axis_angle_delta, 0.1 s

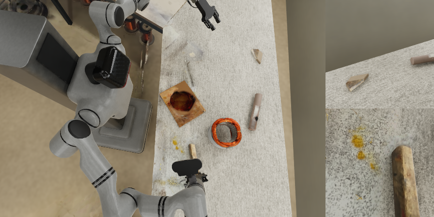R 435 -296 71, 18 19 -96, 94 26 23, 25. L 428 405 193, 74 -33 -59, -41 -91 -1, 45. Camera 276 -242 859, -4 27 -96, 99 16 0

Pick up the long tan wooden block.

right position: -1.0 3.5 0.1; rotation: 0.26 -0.25 0.93 1.9; gripper: 0.0
left position: -1.1 -1.2 -0.6; rotation: 0.53 -0.68 -0.51 2.8; gripper: 4.5
